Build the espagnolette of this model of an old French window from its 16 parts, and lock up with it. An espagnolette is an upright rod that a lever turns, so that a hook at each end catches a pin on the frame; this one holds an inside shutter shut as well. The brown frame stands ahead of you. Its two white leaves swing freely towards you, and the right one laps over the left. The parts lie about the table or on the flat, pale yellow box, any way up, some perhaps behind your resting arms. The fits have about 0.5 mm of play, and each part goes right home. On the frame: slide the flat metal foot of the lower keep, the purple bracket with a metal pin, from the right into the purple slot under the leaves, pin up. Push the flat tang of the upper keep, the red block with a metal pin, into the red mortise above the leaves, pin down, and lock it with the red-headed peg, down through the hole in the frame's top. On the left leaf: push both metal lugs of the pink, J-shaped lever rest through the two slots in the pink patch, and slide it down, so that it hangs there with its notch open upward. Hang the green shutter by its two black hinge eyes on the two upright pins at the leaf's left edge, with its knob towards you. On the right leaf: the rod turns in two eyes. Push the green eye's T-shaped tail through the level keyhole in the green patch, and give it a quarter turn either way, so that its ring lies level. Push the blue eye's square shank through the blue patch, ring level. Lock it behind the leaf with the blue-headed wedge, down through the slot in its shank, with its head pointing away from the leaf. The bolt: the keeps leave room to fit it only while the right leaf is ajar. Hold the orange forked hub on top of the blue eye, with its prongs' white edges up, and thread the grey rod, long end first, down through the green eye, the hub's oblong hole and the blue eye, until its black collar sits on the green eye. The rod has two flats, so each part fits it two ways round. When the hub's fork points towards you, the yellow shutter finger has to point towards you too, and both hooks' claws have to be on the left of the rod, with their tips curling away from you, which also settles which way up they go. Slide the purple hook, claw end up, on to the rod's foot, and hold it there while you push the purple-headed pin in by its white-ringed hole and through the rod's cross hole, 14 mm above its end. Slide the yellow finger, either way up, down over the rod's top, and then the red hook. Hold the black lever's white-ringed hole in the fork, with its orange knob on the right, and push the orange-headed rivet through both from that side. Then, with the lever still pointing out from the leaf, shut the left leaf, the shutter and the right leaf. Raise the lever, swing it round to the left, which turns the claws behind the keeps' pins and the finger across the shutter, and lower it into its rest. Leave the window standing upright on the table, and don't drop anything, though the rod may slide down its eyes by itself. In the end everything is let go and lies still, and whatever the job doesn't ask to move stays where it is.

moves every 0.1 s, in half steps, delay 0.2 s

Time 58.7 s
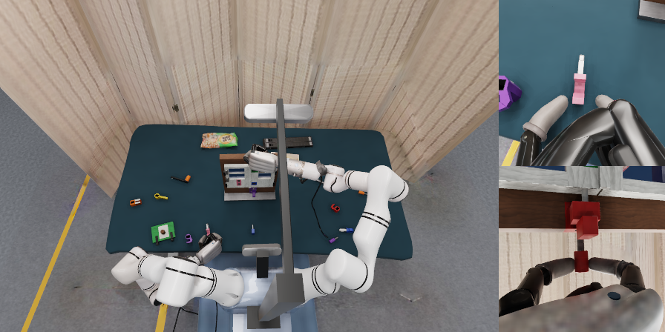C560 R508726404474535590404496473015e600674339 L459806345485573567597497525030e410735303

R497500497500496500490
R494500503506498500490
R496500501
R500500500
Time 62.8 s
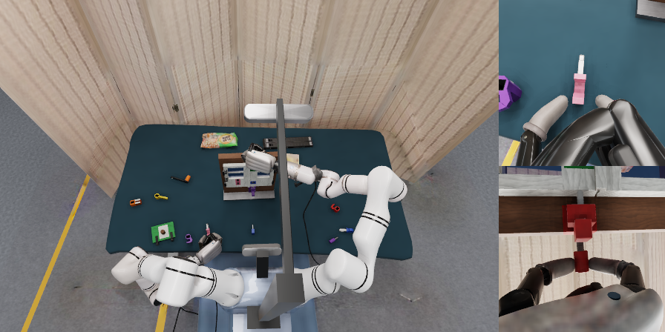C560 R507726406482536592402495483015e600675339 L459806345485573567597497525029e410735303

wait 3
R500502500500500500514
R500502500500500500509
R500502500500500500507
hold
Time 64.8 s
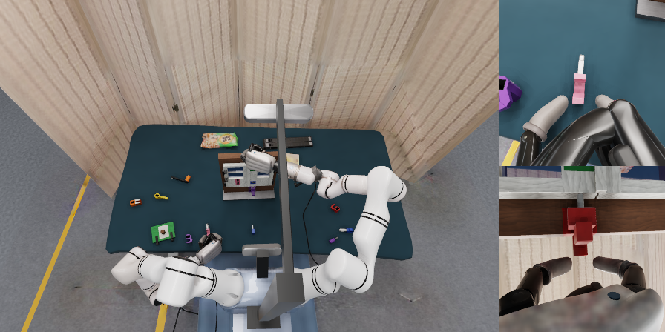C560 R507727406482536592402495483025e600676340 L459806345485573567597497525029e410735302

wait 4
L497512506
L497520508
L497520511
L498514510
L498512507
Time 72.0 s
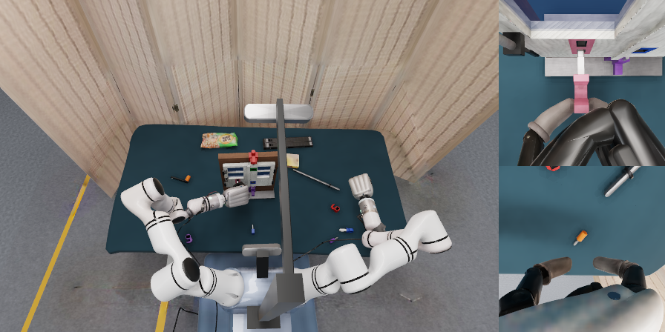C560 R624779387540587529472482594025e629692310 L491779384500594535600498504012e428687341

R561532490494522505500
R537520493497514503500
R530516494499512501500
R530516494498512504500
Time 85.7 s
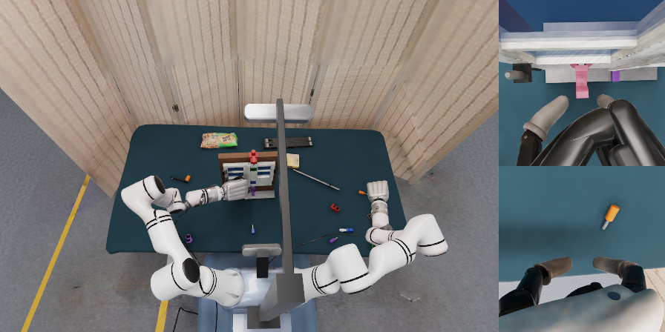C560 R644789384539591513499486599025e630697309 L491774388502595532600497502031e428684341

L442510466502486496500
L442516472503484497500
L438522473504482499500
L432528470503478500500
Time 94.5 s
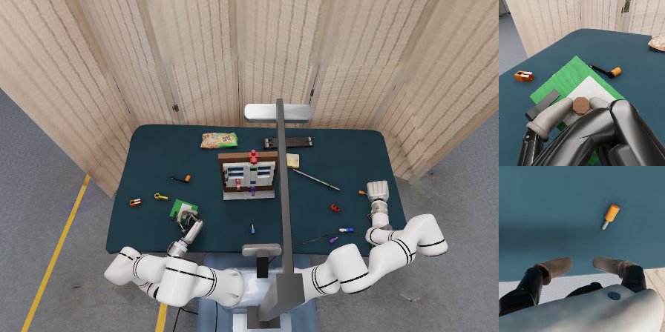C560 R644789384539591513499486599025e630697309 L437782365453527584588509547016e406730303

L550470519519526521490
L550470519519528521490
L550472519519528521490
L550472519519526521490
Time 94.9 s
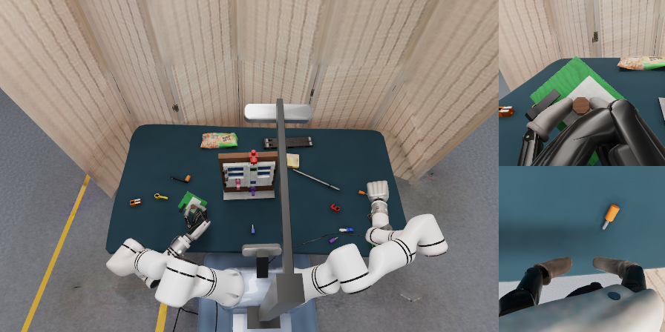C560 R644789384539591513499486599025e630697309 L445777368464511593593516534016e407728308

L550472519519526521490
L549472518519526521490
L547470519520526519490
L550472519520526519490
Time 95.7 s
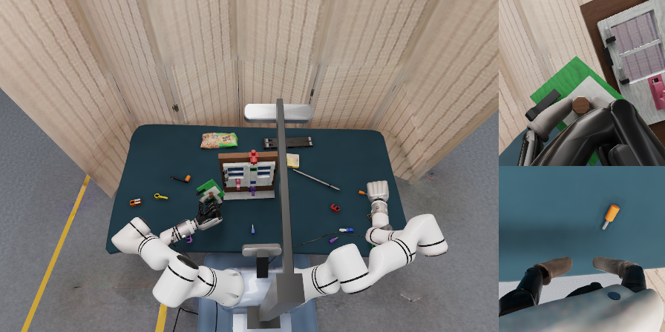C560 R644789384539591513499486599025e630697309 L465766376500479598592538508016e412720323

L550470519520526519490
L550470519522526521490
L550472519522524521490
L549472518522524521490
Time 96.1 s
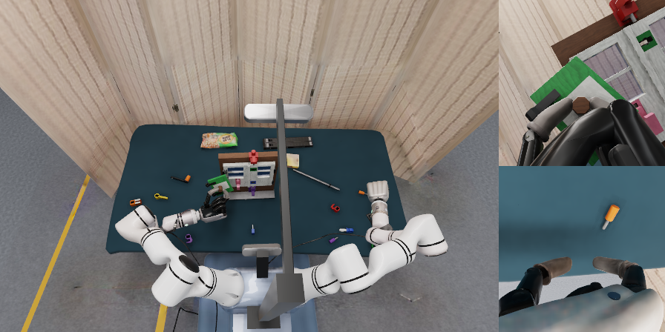C560 R644789384539591513499486599025e630697309 L475760380521466592587550499016e416713331

L531482510514516512490
L525486510512512510490
L527488508511512512490
L526484511511512512490
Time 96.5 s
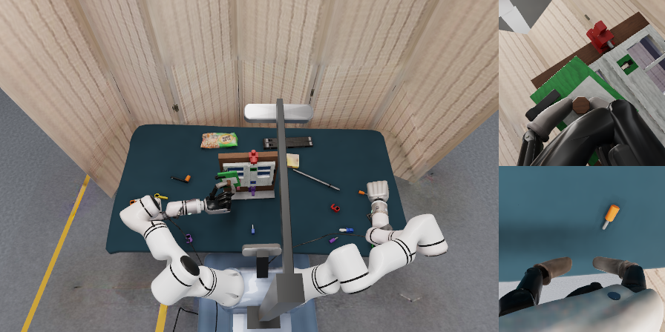C560 R644789384539591513499486599025e630697309 L483755383537458583580560495016e421707336

L519490512509510510490
L515494511508508509490
L512494510507506507490
L508496506503504506490
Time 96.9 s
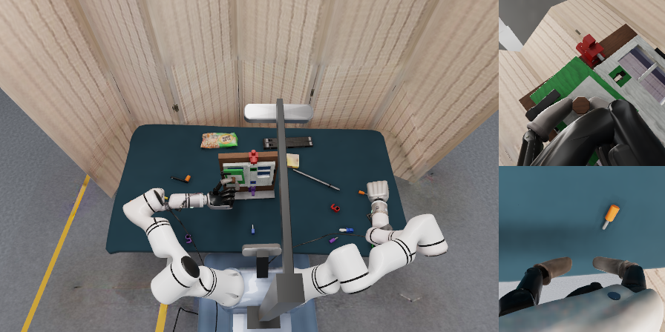C560 R644789384539591513499486599025e630697309 L488753386546455577574566494016e424703339

L504498507503502506490
L502498509503502506490
L505498512503502506490
L504498510503502506490
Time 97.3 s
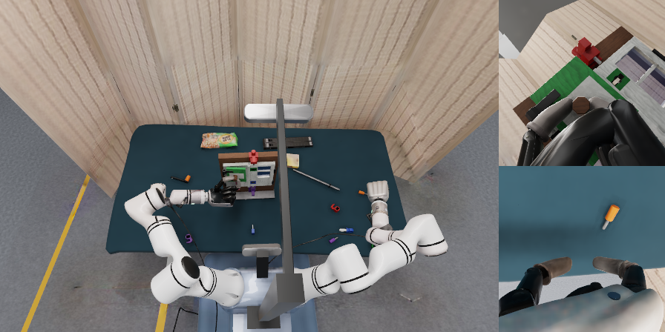C560 R644789384539591513499486599025e630697309 L489752387549455575572569494016e425702340

L501498504
hold
hold
hold
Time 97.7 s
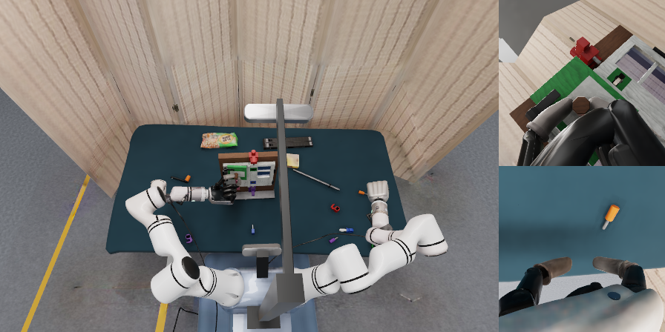C560 R644789384539591513499486599025e630697309 L490751389551456574570571494016e426701341

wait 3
L500504506503500500490
L498506510
L498508510
L498504507
L500504503
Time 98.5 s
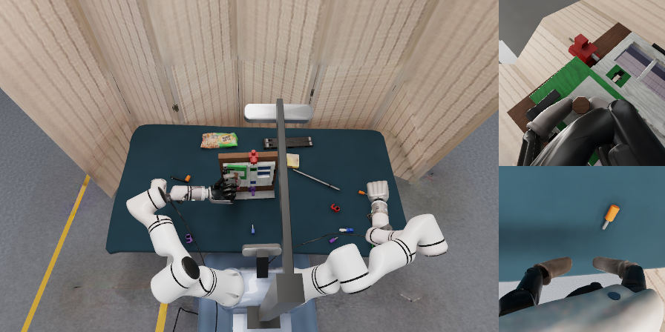C560 R644789384539591513499486599025e630697309 L490753390551455573570572495016e427702341

L500504500
hold
hold
hold
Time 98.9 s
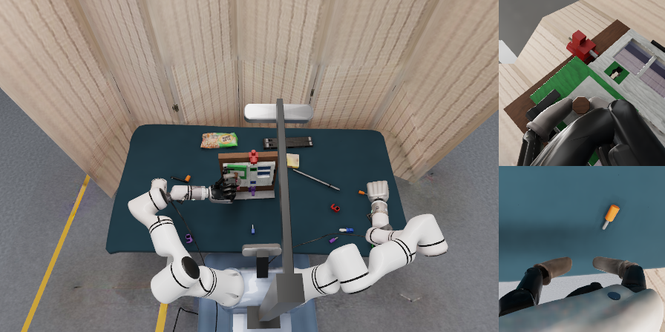C560 R644789384539591513499486599025e630697309 L490754391551455573570572495016e427704341

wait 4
L500500503501500499490
L500502503
L500504500
hold
L500502500
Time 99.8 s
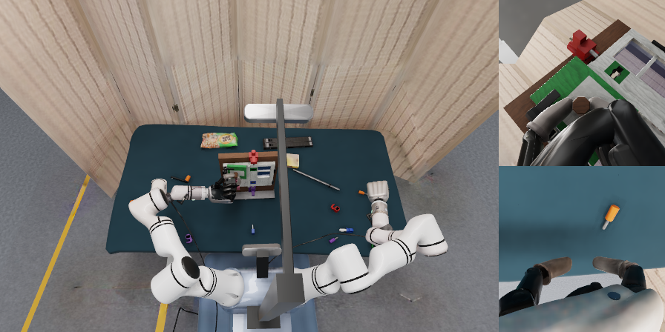C560 R644789384539591513499486599025e630697309 L490754391551454573570571495016e427705341

L500504500
L500504500
L500504500
L500504500
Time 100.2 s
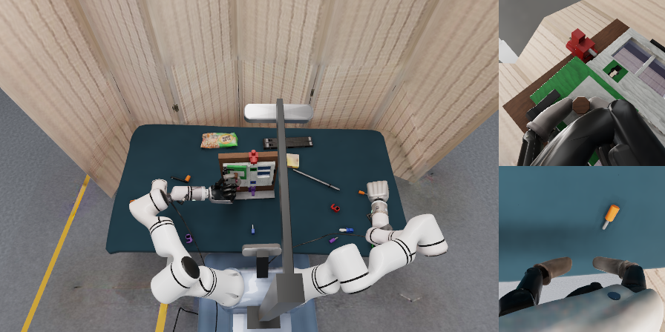C560 R644789384539591513499486599025e630697309 L490755391551454573570571495016e427706341

L500506500
L500506500498498504490
L500500500500500500490
L500500500500500500490
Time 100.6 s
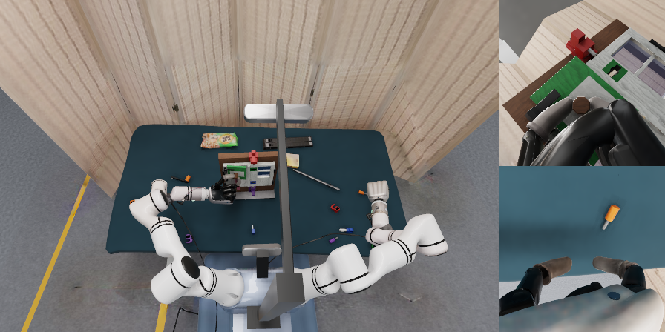C560 R644789384539591513499486599025e630697309 L489755391551454573570571495016e427706341

hold
hold
hold
hold
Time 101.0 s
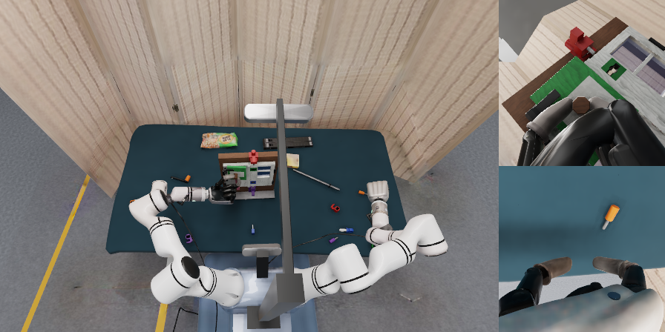C560 R644789384539591513499486599025e630697309 L489755391550455574570571495016e427706341

L500502500
L500504500
L500504500
L500506497
L497506497499498501490
L496506496
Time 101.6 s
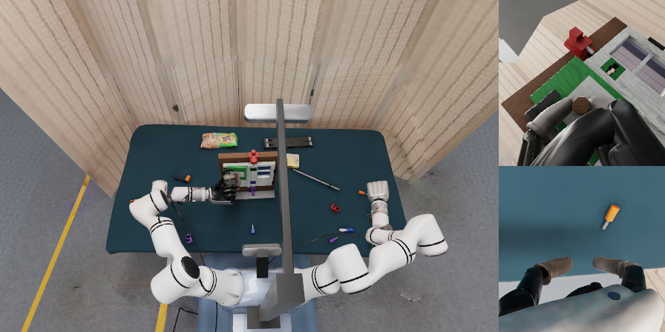C560 R644789384539591513499486599025e630697309 L490756391551455573570571495016e427706341

L497506497
L497508497
L497512497
L499512499
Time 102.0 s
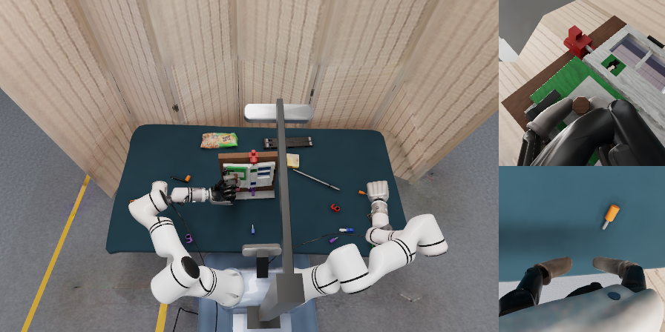C560 R644789384539591513499486599025e630697309 L489756391550455574570571496016e427706340

L500510497
L500506497
L500506497
L500506497
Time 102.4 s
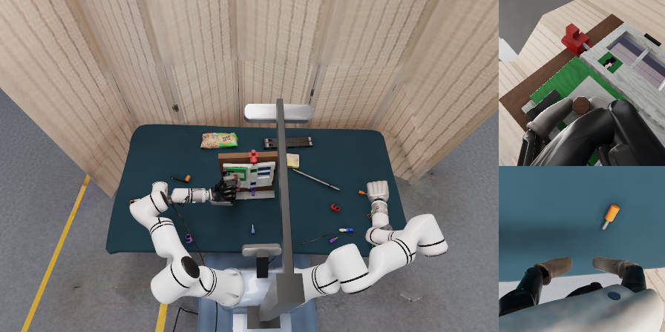C560 R644789384539591513499486599025e630697309 L489758391550455574570571496016e427707340

L500506497
L499506499500500503490
L499506499
L499506499
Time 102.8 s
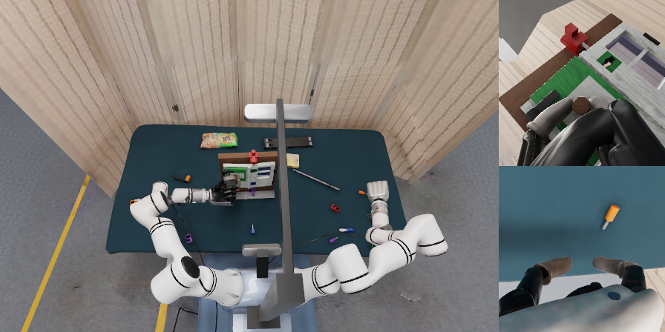C560 R644789384539591513499486599025e630697309 L489758391550455574570572496016e427708340

L499506499
L499506499
L499506499
L499504499
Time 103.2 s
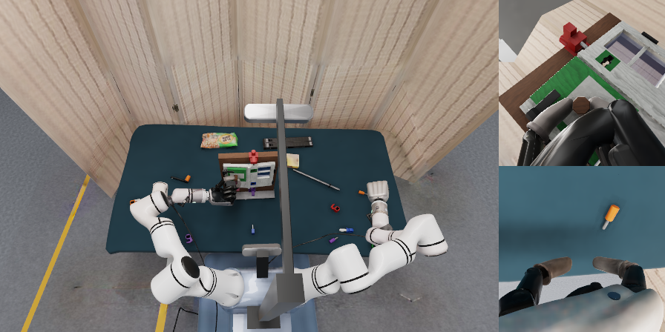C560 R644789384539591513499486599025e630697309 L489759391550455574569572496016e427708340

L499504499
L499504499
L499504499
L499504499
L499504499
L499504499
L500502500499498501490
L501502501499494501490
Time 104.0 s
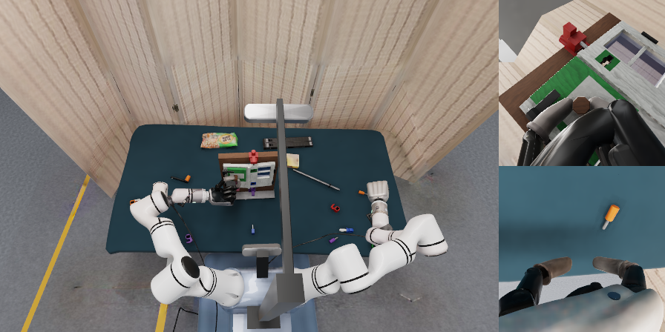C560 R644789384539591513499486599025e630697309 L489759391550455574569572496016e427707340

L501502504500492500490
L501502504500492500490
L501502504500494500490
L501502504500494503490
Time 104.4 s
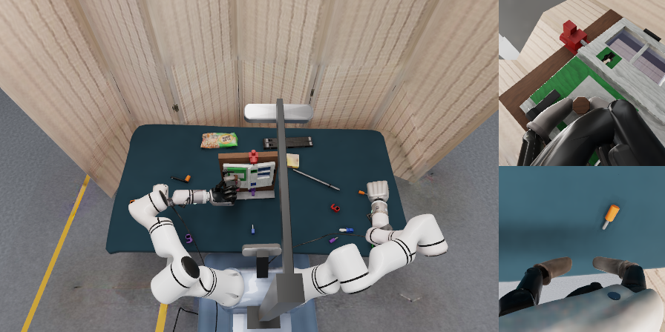C560 R644789384539591513499486599025e630697309 L490759391547455576570572499016e426706340

hold
hold
hold
hold
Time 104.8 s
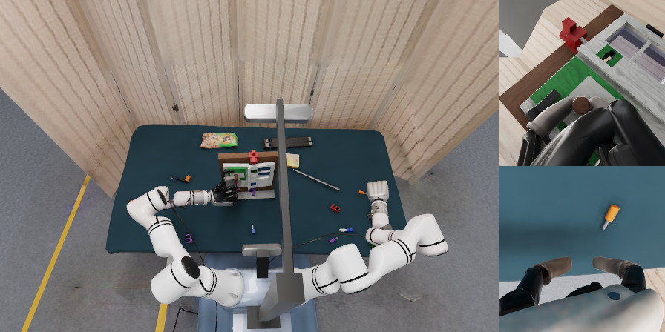C560 R644789384539591513499486599025e630697309 L490759392545456577569572501016e426704340

L500502500500500500515
L500502500500500500515
L500502500500500500511
hold
hold
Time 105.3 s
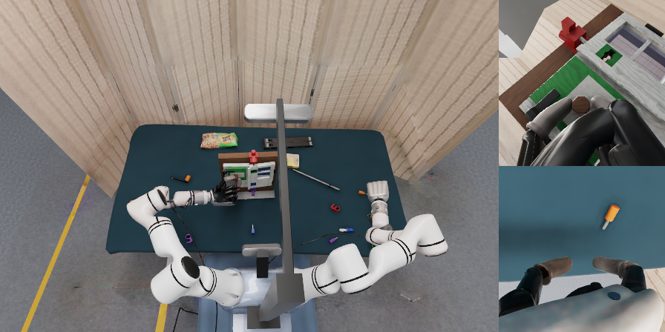C560 R644789384539591513499486599025e630697309 L490759392545456577569572501020e426704340

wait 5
R478512482499504496500 L496502490
R458524465499506490500 L491506481
R449528462499506493500 L490508480
R454524461498506491500 L488512478
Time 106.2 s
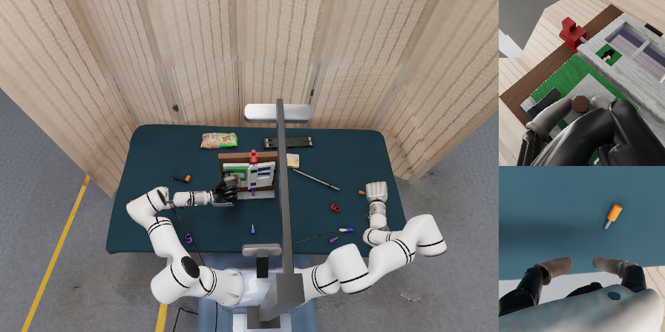C560 R641790382542590513500486599025e629699309 L489759391545455577569572501021e425705340

R451524458496508490500 L487518474
R451524461496506493500 L489518473
R449520462496506493500 L497514464493502495513
R447520459495508491500 L505508461491500490513
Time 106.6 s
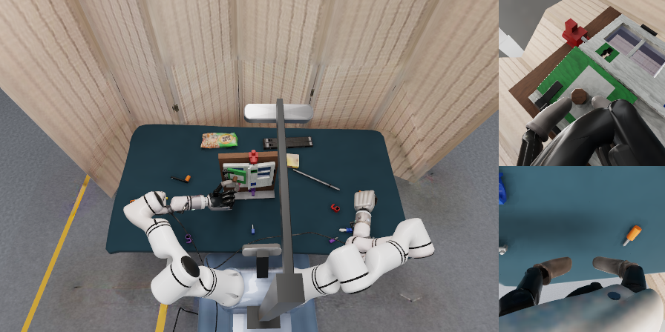C560 R631795374550586509502488599025e627710310 L487762386545456577569572501022e423706338

R449520462495506494500 L509506459489500488509
R451520461495506494500 L519502458487500485500
R450520457493508490500 L528498456484500482500
R450522459493508493500 L529496460484500482500
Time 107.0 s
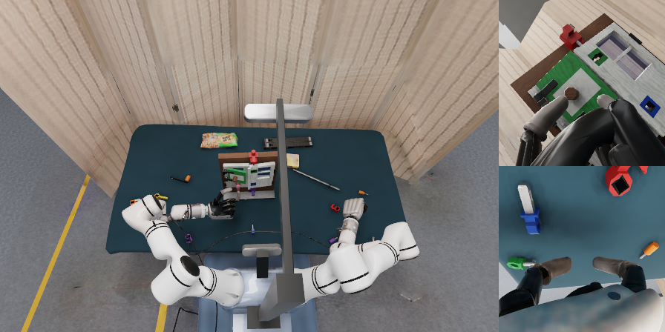C560 R622799366555583503506492599025e622722311 L488765378543459580573568496031e422708337

R458526460492508494500 L529494460484500482500
R461532454490508492500 L532494455483500481500
R464532460490506492500 L529496457484500482500
R480518478494502497500 L531496453481500482500
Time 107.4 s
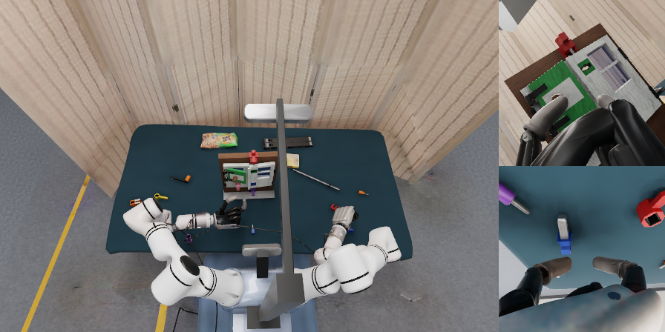C560 R612804356561579494512498599025e614734311 L495765368539466586581557486032e421713335

R495504494e497512484 L536494448478500479500
Re504506480 L527494462484500485500
L524494464484498485500
L527494462482498484500
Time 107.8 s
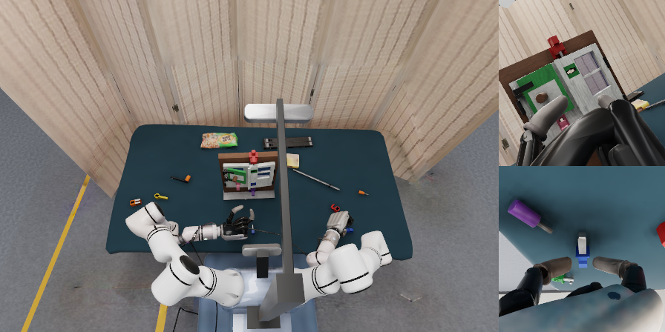C560 R610806353563577492513500599025e610739310 L501765358536473590587544478032e422718334

L529496460484498485500
L515496481490498492500
Re501508483 L511498485492498494500
Re501508480 L512496484492498494500
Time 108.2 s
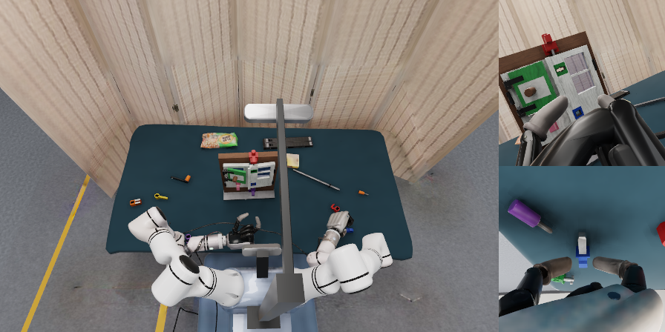C560 R610807353562578492513500599025e611739308 L506764350533480592591534475032e422722332

L514496482490500492500
L510498488493500493500
L508498490496498496500
L506496492496498496500
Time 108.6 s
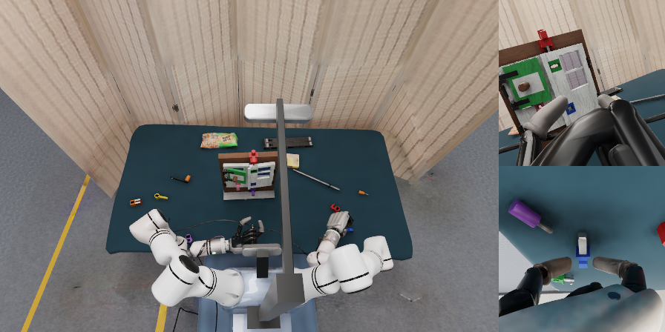C560 R610807353562578492513500599025e611740306 L508764347533484593592529473032e423724331

L505498493494498497500
Re499506484 L505498493496498496500
Re499508482 L506498492496500496500
L504498496
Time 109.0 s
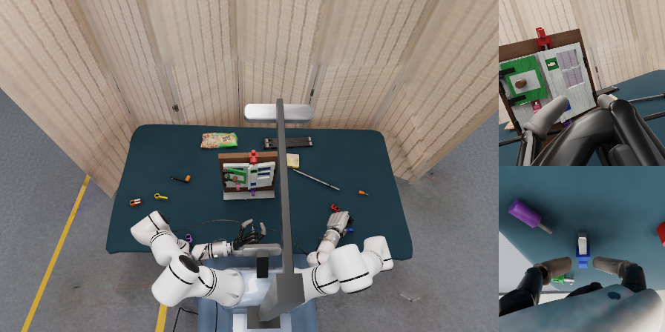C560 R610806353563577492513500599025e611740306 L510764344532487594593525472032e423726330

hold
L500496503
L498496504
L498498504
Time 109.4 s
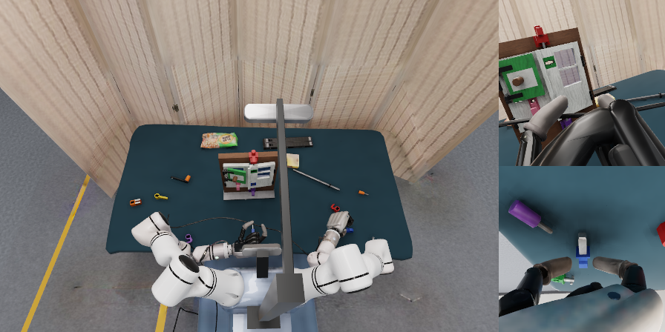C560 R610807353562578492513500599025e611741304 L510764344532487594593524472032e423727330

L498498504
L498498504
L498496504
L498496504
L498496504
L498496504
L498496504
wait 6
R506512500
R510522499
R510522496
R506516497
R507512499
